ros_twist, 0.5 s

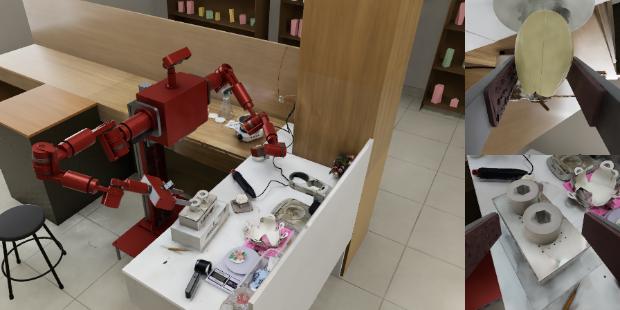R 341 -354 222, 34 74 -59, 91 -42 -1, 70. L 284 326 72, -73 51 -46, -57 -82 0, 41. Camera 1216 -1296 1299, -46 68 -56, 83 56 0

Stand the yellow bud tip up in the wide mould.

right_twist: {linear: {x: 0.000, y: 0.000, z: 0.000}, angular: {x: 0.00, y: 0.00, z: 0.00}}
right_gripper: {position: 0.070}
left_twist: {linear: {x: -0.003, y: 0.002, z: -0.030}, angular: {x: 0.00, y: 0.00, z: 0.00}}
left_gripper: {position: 0.030}
